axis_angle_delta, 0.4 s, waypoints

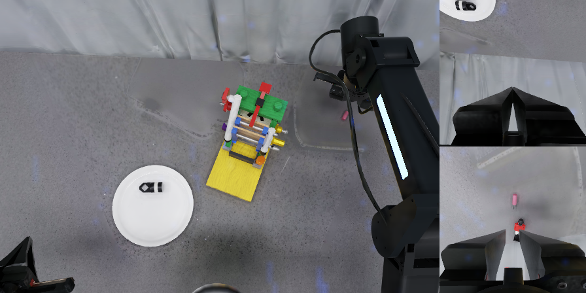R 548 -304 127, 20 -32 -93, 48 86 -19, 18. L 246 281 281, 80 10 -59, -12 99 1, 0. Camera 235 0 768, 31 -1 -95, -2 -100 0

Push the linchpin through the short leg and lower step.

right position: 0.0 -0.8 -8.6; rotation: -0.32 0.79 -0.51 7.1; gripper: 1.8
left rotation: -0.69 -0.62 0.37 0.1; gripper: 0.0
